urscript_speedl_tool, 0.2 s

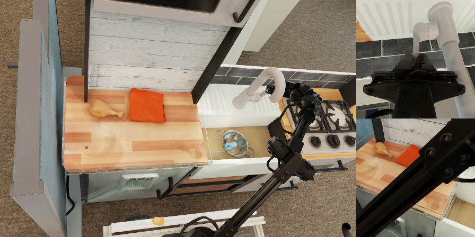R 501 636 509, -23 71 67, -97 -13 -19, 10. Camera 876, 25 84 47, 96 -29 0

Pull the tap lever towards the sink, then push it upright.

speedl(in_tool([-0.004, -0.003, 0.008, 0.03, 0.10, 0.03]), a=5)
rq_move(235)
